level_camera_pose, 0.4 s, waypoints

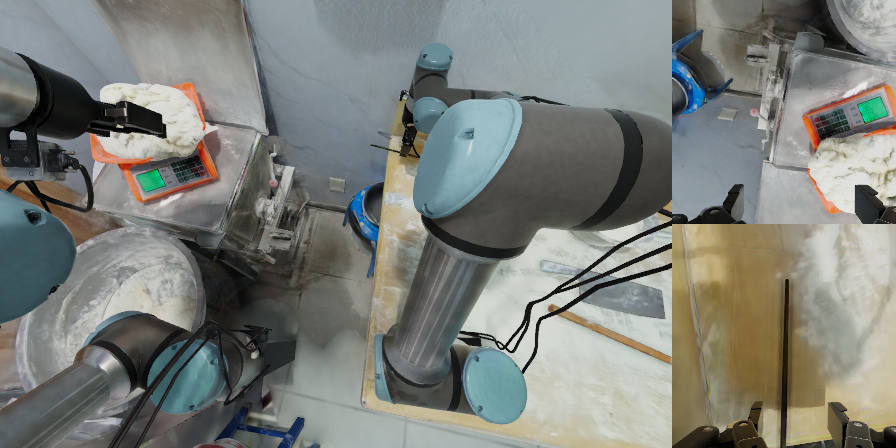R 216 723 572, 0 100 -1, -31 -1 -95, 54. L -329 339 306, 0 88 48, -100 -2 3, 88. Camera 767, -2 92 38, 100 2 0
R554681393500600499469499405054 L418585327500588548400498503088

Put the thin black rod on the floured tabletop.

R563682389500600500468500405049
